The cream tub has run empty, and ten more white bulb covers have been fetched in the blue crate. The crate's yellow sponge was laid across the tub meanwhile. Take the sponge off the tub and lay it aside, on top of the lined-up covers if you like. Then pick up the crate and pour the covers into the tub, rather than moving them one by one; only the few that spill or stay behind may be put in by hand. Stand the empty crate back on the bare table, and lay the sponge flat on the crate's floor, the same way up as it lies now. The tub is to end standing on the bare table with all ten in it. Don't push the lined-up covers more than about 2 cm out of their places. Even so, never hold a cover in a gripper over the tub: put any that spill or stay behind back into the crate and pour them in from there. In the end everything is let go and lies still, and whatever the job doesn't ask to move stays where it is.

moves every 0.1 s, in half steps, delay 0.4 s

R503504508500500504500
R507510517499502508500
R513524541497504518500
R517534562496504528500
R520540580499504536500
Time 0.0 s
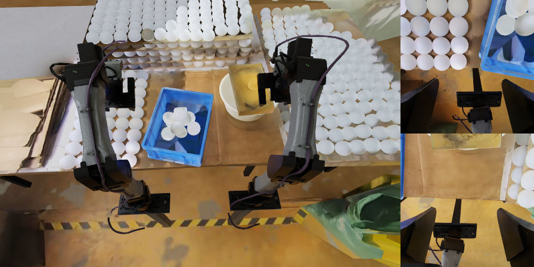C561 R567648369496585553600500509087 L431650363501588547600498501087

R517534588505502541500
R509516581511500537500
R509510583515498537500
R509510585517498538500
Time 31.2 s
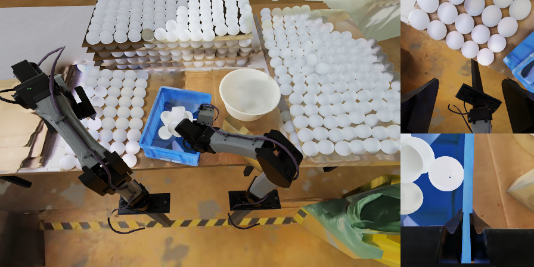C561 R506699368511552585599504485007 L397650347478588542586497551087

R495480512509504509494
R495480512509504507494
R497482512510504505494
R501482510510504505494
R501482510510504503494
R503482510510504503494
R505482510510504503494
R505482510508506501494
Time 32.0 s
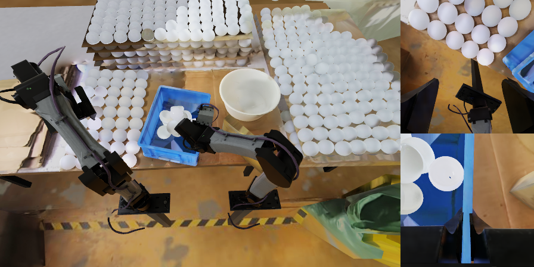C561 R505699368509552585599506486007 L397650347478588542586497551087

R507482509508506501494
R507482509508506501494
R507482511510506501494
R507462517512506505494
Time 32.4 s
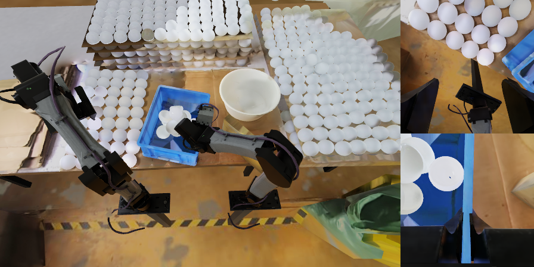C561 R504699368508552585599507486007 L397650347478588542586497551087

R506442523515508507494
R508412531521508514494
R507386539525510518494
R515366541526510520494
R521352544528512522494
R523336538522510528494
R524326530514506531494
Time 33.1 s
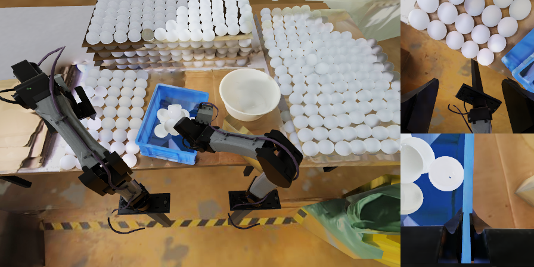C561 R502697369506552585599510487007 L397650347478588542586497551087

R524318522505502535494
R523316514501500538494
R521318508497498540494
R520324502494496544494
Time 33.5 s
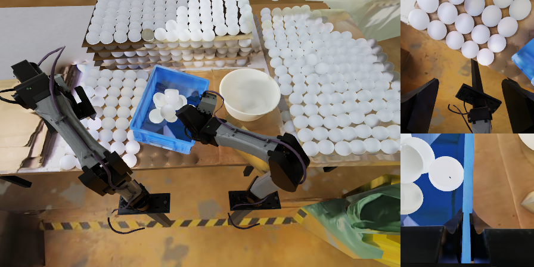C561 R502681374502547588596523485007 L397650347478588542586497551087

R516330497492494544494
R510342499490494545494
R516382503482496543494
R522422506477496540494
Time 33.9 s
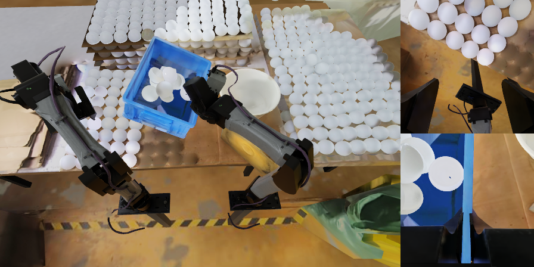C561 R503655379494547588591539485007 L397650347478588542586497551087

R548482504469500536494
R564522499463504533494
R551532494470502528494
R549530492471502530494
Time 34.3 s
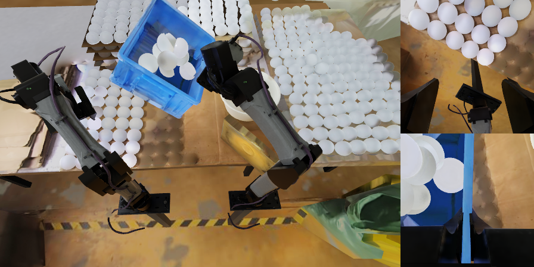C561 R506628381482546587579559485007 L397650347478588542586497551087

R547524492475500536494
R531510486481496535494
R529504488485494539494
R523498486488490543494
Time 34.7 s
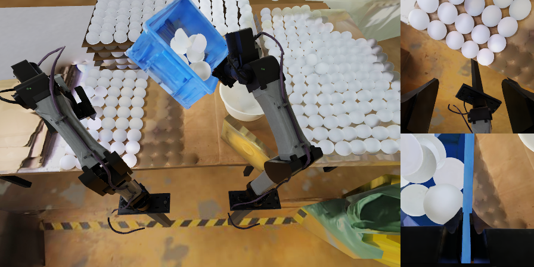C561 R519631384484558580569565467007 L397650347478588542586497551087

R511498483490480549494
R505490482494478554494
R491476481502474552494
R481468482508472553494
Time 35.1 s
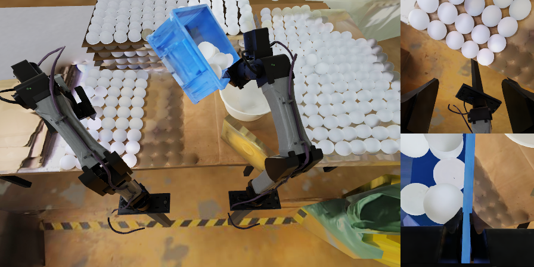C561 R529637386482566573557567452007 L397650347478588542586497551087

R475462482514470547494
R475460482516472545494
R478458478519472544494
R482458476519472542494
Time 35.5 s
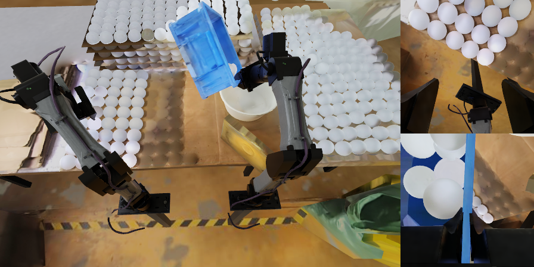C561 R537643388472571565541570441007 L397650347478588542586497551087

R484456473519474542494
R482456470519472540494
R483456468519472542494
R483458466519472542494
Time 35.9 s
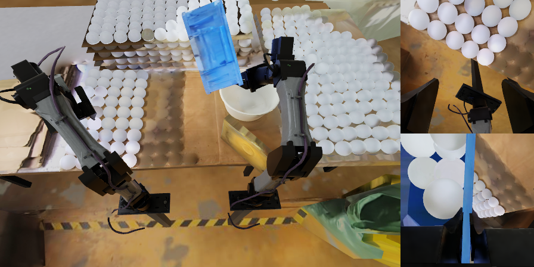C561 R539646390462567564529574439007 L397650347478588542586497551087

R485460465521472542494
R485460463521472542494
R485458461521472542494
R485454459523472540494
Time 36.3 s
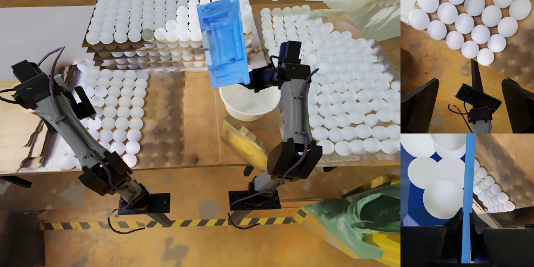C561 R543647391455562564518576438007 L397650347478588542586497551087

R485454457525470540494
R486454455525470542494
R488456453525470542494
R488456451525472542494
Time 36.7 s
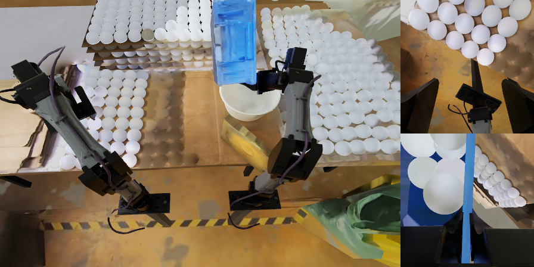C561 R546650393449557564506577436007 L397650347478588542586497551087

R490458449525472540494
R490458449527472540494
R490456447527472540494
R490456447529472538494
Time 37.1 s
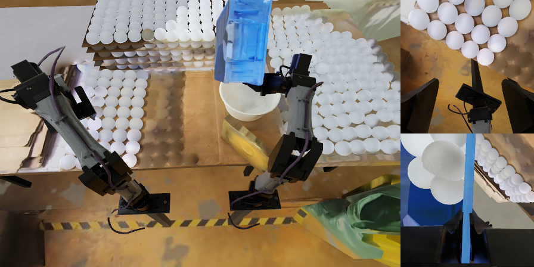C561 R550652393443550566494577436007 L397650347478588542586497551087

R492456445529474538494
R494458445531474537494
R495460443531476535494
R497460444531476533494
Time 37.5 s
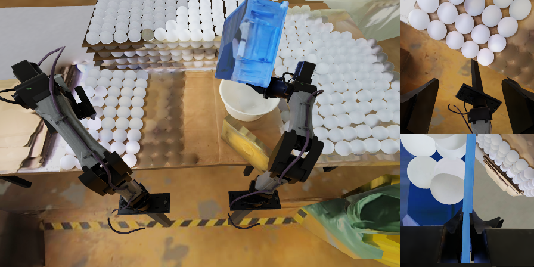C561 R553655394439542567481574436007 L397650347478588542586497551087

R499456444530476531494
R500452446528474528494
R504436448524472526494
R506428452520470526494
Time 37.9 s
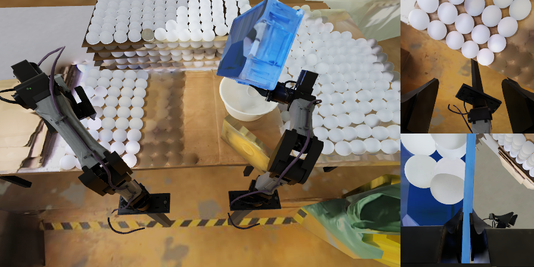C561 R557658394437532570466570437007 L397650347478588542586497551087

R510426455514468525494
R515424463510468525494
R515434467508470521494
R511454467505472518494
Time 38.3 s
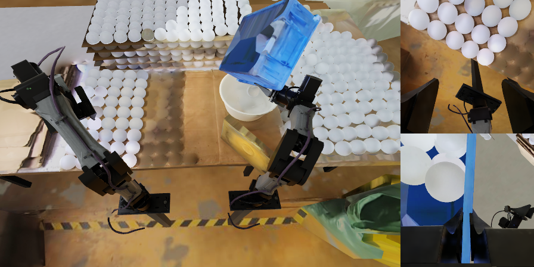C561 R561656394434522572454564438007 L397650347478588542586497551087

R503488468499478514494
R496512472497482510494
R496526474495488508494
R496528478498490506494
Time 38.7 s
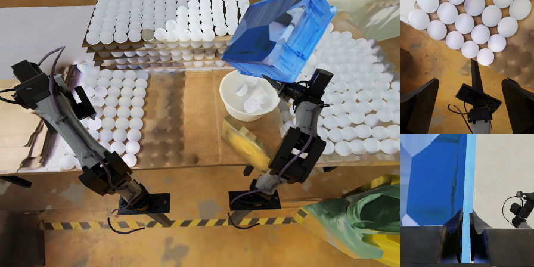C561 R565644395429513569450560437007 L397650347478588542586497551087

R498530478500492504494
R498534480498494502494
R499538482498494500494
R498536480500494500494
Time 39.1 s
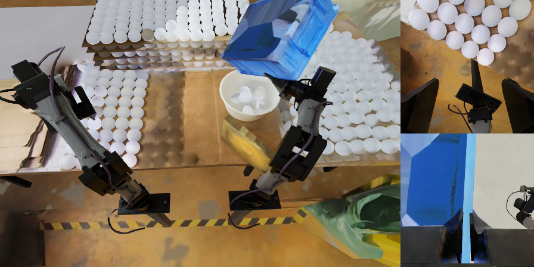C561 R566644395428514568449556435007 L397650347478588542586497551087

R498534478500492502494
R496532478502490500494
R494532475502490502494
R496532476502490502494
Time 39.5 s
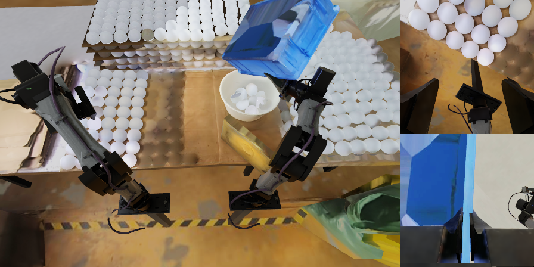C561 R566644395429515569447554434007 L397650347478588542586497551087

R496532476502490502494
R496530476502490500494
R494530475502490500494
R494530475504490500494
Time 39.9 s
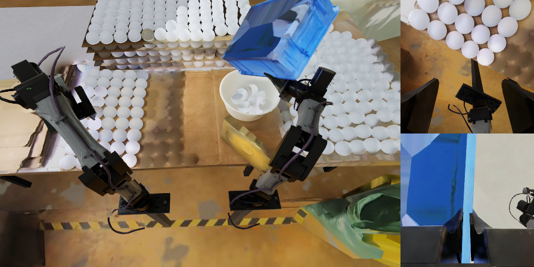C561 R566645395430515569447554434007 L397650347478588542586497551087

R494528475504488500494
R494528475504488500494
R494528473504488500494
R494526473506488500494
R494526473506488500494
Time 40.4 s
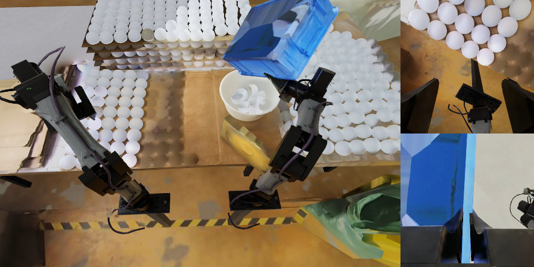C561 R566645395430516570447553434007 L397650347478588542586497551087

R494524473506488500494
R494524473506488500494
R494524473506488500494
R494524473506488500494
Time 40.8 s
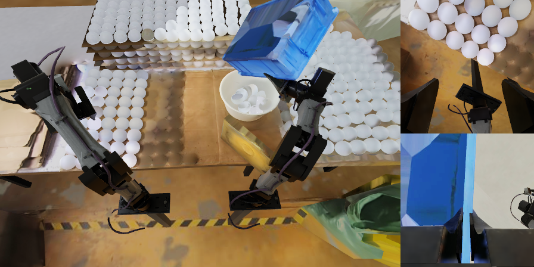C561 R566645395430516569446552434007 L397650347478588542586497551087

R494524473506488500494
R492524475506488498494
R490518477508488499494
R488508479510488499494
R488502481512488497494
R488496481514488497494
R490494481514488495494
R490494481514488495494
